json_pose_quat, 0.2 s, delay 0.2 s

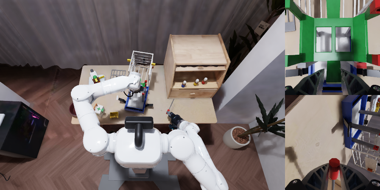R 307 -222 106, 71 44 -55, 29 53 80, 15. L 446 29 186, 26 -4 -96, -18 -98 -1, 22. Camera -173 -10 1274, 48 -1 -88, 1 -100 1
{"right": {"position": [0.307, -0.222, 0.106], "rotation": [0.287, 0.308, 0.826, 0.376], "gripper": 0.015}, "left": {"position": [0.446, 0.029, 0.186], "rotation": [0.008, 0.987, -0.089, 0.132], "gripper": 0.022}}

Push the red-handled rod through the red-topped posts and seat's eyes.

{"right": {"position": [0.296, -0.106, 0.126], "rotation": [0.276, 0.280, 0.748, 0.534], "gripper": 0.000}, "left": {"gripper": 0.000}}
